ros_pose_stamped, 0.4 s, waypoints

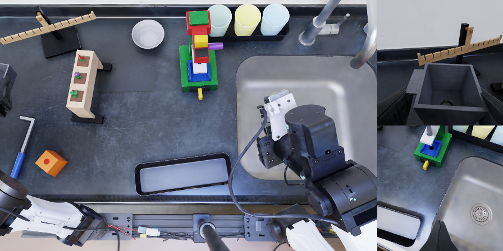R 216 -160 255, 56 23 -80, 38 -92 0, 0. L 364 493 148, 97 -17 -19, -17 -98 0, 65. Camera 60 0 885, 24 0 -97, 1 -100 0
right_pose: {position: {x: 0.2158, y: -0.1596, z: 0.2546}, orientation: {x: -0.930, y: -0.186, z: -0.311, w: 0.060}}
right_gripper: {position: 0.0000}
left_pose: {position: {x: 0.3641, y: 0.4927, z: 0.1483}, orientation: {x: 0.768, y: -0.067, z: 0.635, w: 0.057}}
left_gripper: {position: 0.0645}

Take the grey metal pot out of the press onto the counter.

right_pose: {position: {x: 0.2159, y: -0.1596, z: 0.2547}, orientation: {x: -0.930, y: -0.186, z: -0.311, w: 0.060}}
left_pose: {position: {x: 0.4033, y: 0.5387, z: 0.0866}, orientation: {x: 0.753, y: -0.110, z: 0.645, w: 0.073}}
left_gripper: {position: 0.0233}
